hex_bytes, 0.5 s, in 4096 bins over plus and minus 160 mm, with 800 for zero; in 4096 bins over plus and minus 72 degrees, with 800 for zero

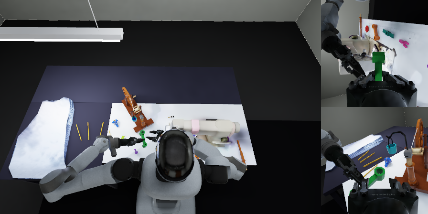R -91 1224 473, -87 41 29, 42 30 86, 51. L -130 1251 439, 88 42 24, -41 91 -10, 18. Camera 1427, 0 87 50, 100 0 0

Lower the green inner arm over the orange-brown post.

7BE7F98227F67EB8088378028018017FE8037FEFFF
